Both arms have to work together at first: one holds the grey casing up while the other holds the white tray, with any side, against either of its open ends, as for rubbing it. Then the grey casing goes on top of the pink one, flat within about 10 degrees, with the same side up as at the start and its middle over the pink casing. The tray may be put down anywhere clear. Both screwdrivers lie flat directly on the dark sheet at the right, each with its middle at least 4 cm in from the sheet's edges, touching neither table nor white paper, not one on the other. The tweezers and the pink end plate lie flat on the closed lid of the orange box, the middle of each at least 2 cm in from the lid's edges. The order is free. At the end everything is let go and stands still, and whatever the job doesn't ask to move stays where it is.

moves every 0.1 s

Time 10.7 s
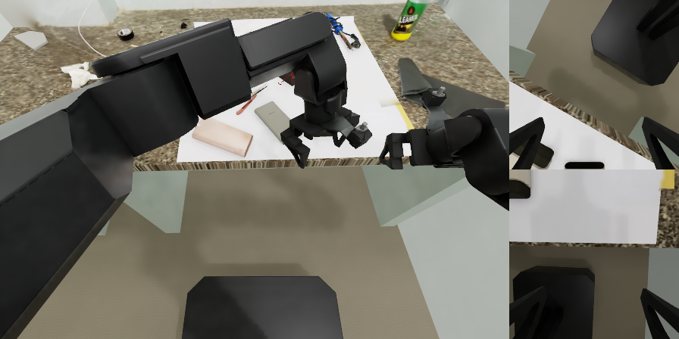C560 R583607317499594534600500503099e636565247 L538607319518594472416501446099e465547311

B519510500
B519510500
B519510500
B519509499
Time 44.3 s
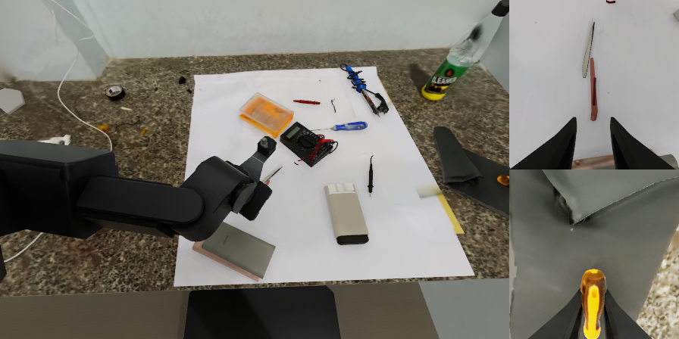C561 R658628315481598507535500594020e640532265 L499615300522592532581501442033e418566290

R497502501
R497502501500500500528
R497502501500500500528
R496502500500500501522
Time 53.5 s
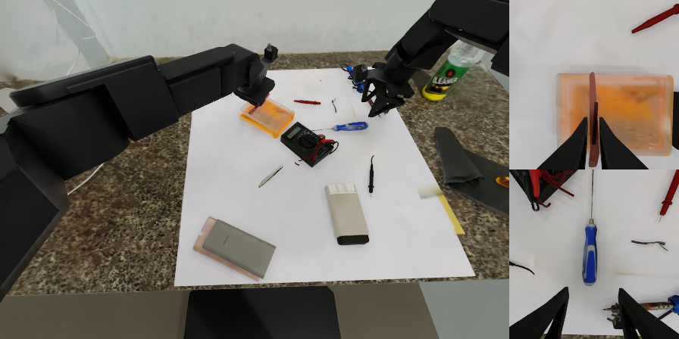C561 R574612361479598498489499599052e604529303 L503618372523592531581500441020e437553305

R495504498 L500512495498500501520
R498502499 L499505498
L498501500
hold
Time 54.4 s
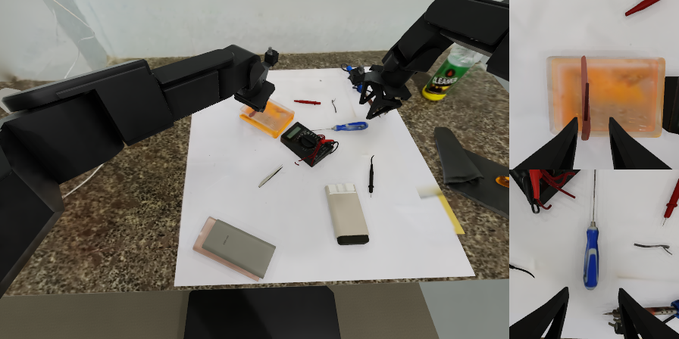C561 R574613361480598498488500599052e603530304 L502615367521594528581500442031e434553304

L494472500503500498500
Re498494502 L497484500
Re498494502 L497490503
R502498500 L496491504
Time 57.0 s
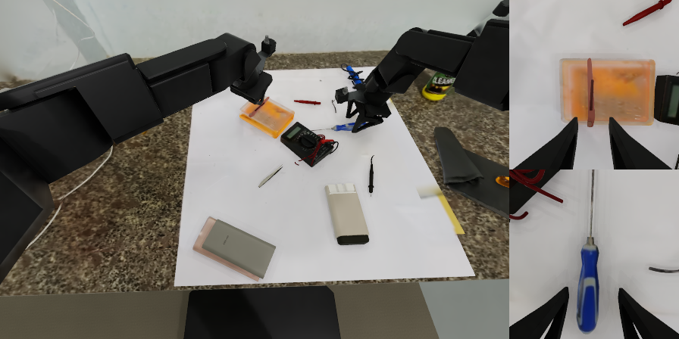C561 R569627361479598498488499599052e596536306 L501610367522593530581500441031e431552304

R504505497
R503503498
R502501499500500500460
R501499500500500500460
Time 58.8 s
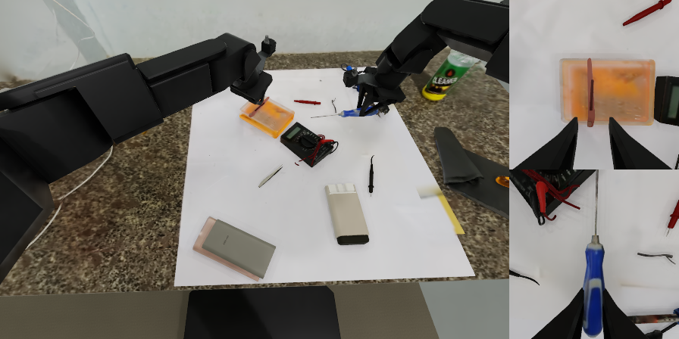C561 R570613359481598497488501599017e603530304 L501610367522593530581500441031e431552304

R500492503
R500493503
R501493503
R500493502
R500495502
R499498501
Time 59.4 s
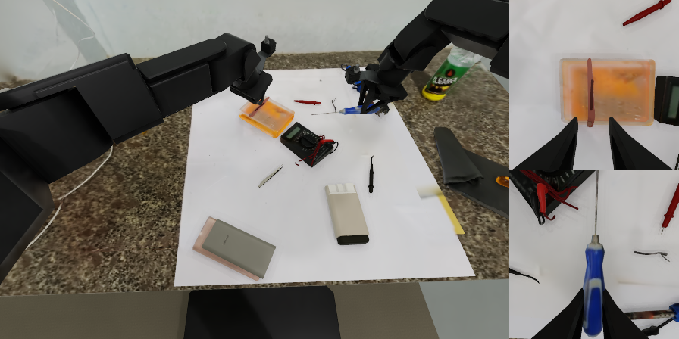C561 R570612360480598498489500599017e604529303 L501610367522593530581500441031e431552304

hold
hold
hold
R510499494500502500490 L501498487500501500500
R519498488500504500490 L501498474500502500500
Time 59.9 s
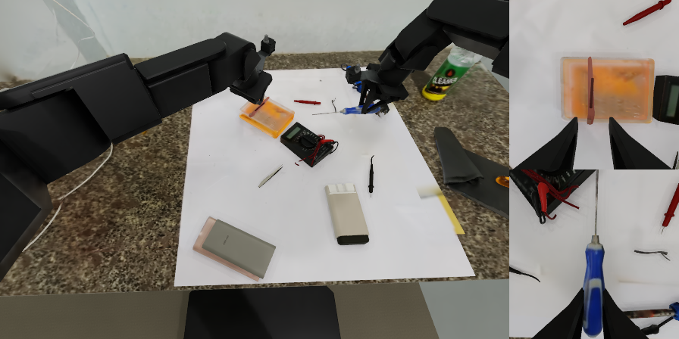C561 R572611359480598499490499599017e607529302 L500609366522592531581501442031e429553303

R537498476499507501490 L503499452500506500500
R548500468499509500490 L506504435498508500500
R552502462499510500490 L509507423498509499500
R550503459498509500490 L510504422499509499500e481522479
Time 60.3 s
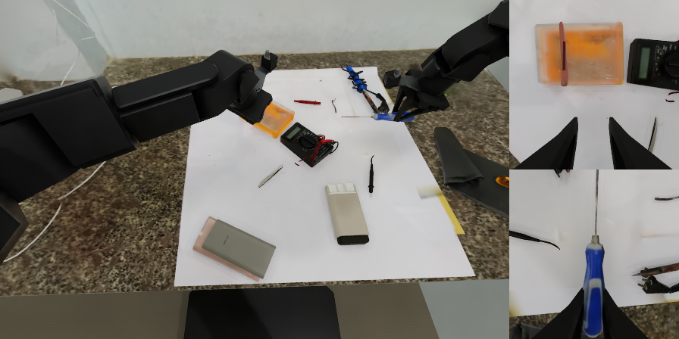C561 R591609349480598502504499600017e622527289 L500607346523592532578502438031e421556297

R548502461498509501490 L510502421498510499500
R548501463499509501490 L510502421497510498500
R549502462499510501490 L509507431498509499500
R551503461499510500490 L509513439498508500500
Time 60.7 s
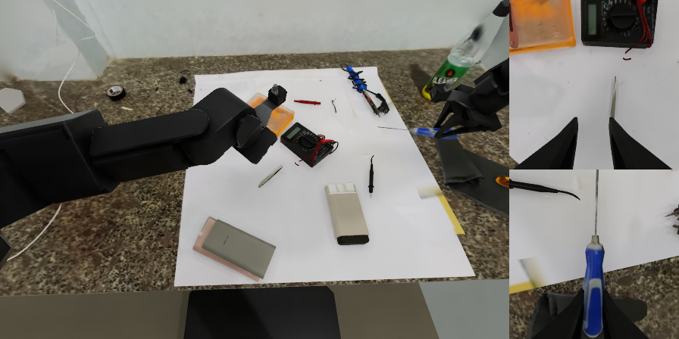C561 R611609336479598505517499598017e635524274 L503607322526592530572502431031e416562292

R551503462499510500490 L509523463497505500500
R553504462499510500490 L510528483497503500500
R553505462499511500490 L505521495
R554506462498511499490 L502516497497500502500
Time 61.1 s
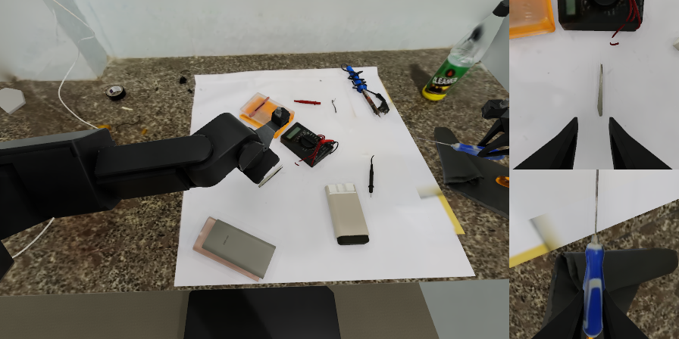C561 R631609324479597508531499595017e643521260 L504612316527592528570501429031e417565290

R555507463498511498490 L505509495e505498504
R556507464499512499490 L505508495e505498504
R558508461498512499490 L503505497
R560508460498513498490 L504501501
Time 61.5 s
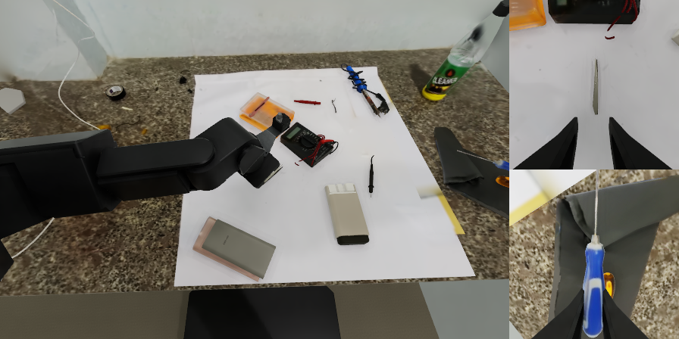C561 R651611312480597511543499590017e646520251 L505614315527593526570500428031e417565290

R559509461498513498490e504502484 L504501501
R559510458497512498490 L503501500
R544519469498510499490
R531526480499507498490
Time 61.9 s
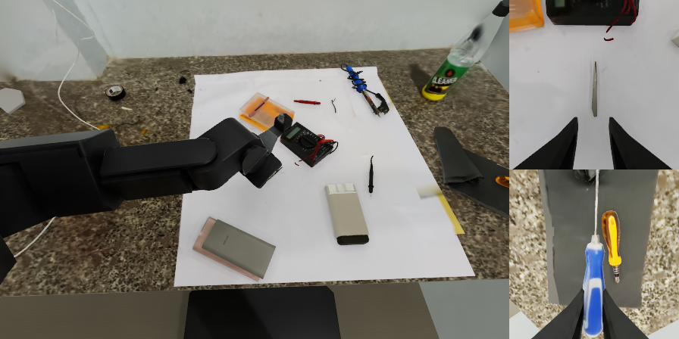C561 R670614301482597515555497583017e647521248 L506615315527593526570500428031e418565291

R514535486497503499490
R503539490495500500490 Le501494504
R496527498 Le501494504
R498517497
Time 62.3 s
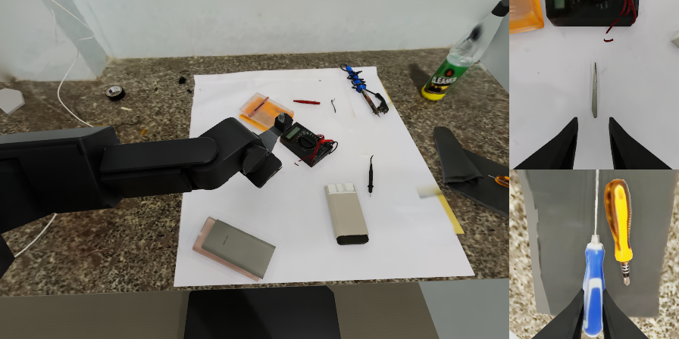C561 R672624300482597514556499583017e645526253 L506615315527593526569500428031e418564292

R501511495
R501512494
R498513495
R497513496
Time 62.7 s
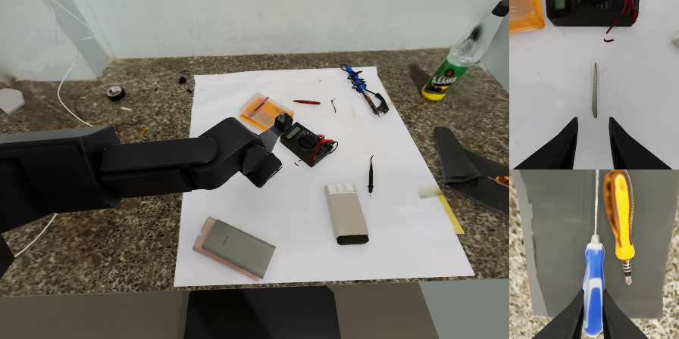C561 R672626299482597514557499582017e645528254 L506615315527593526569500428031e418564292

R498510496
R499508495
R499507495
R498506496
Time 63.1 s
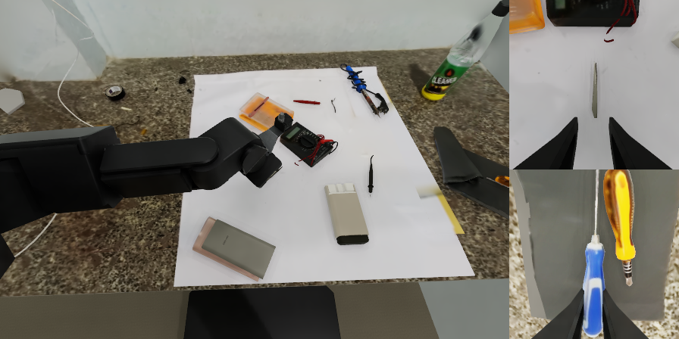C561 R673627299482597514557499582017e644528255 L506615315527593526570500428031e418564292

R498507496498500499529
R497506496498500500529
R495505498499499501522
R497502501
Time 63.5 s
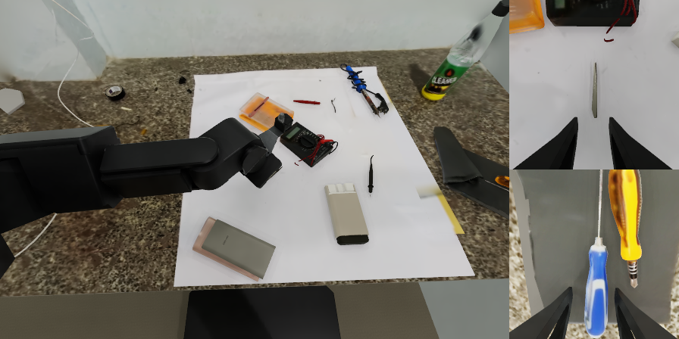C561 R672628298483598513557499582044e644529255 L506615315527593526570500428031e418564292

hold
hold
hold
R502490498
R504480497
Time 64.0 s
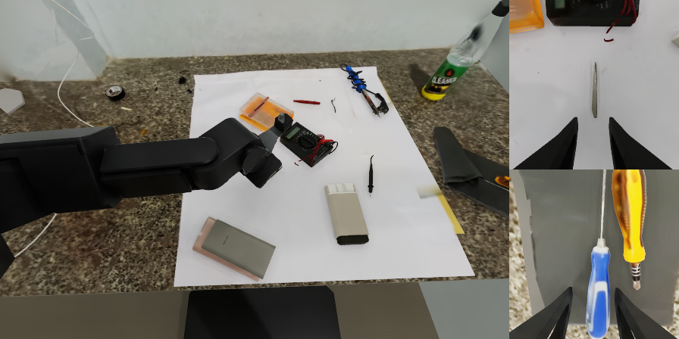C561 R671628298482598511556501583044e645528254 L506615315527593526570500428031e418564292

R507465497
R514451496
R514456497503502499500
R509466500503501499500
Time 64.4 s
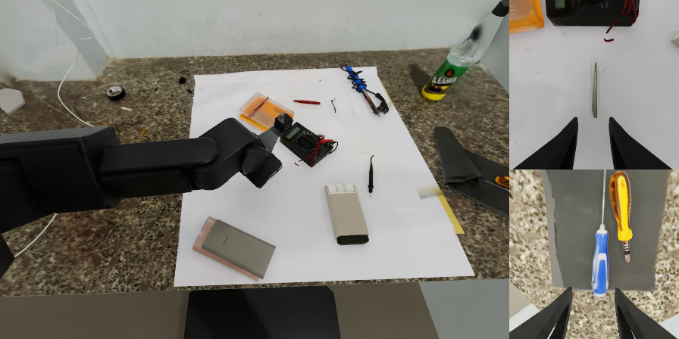C561 R675615295483598510557502582044e647521248 L506615315527593526570500428031e418564292

R503482502
R502488504
R503492501
R504492501
R504492501
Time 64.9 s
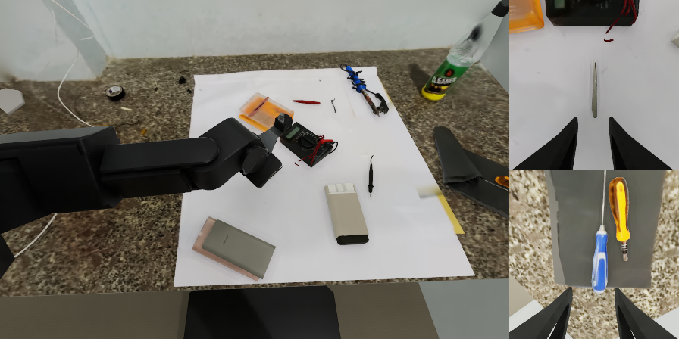C561 R674613296483598510556501583044e647520247 L506615315527593526570500428031e418564292

R504492501
R504494500
R502497500
hold
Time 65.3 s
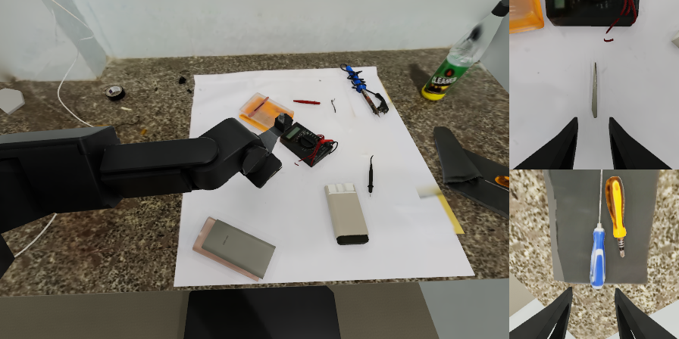C561 R675612296483598512556500583044e647519246 L506615315527593526570500428031e418564292

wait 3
L503510503
L506522506
L508533507
L509539505
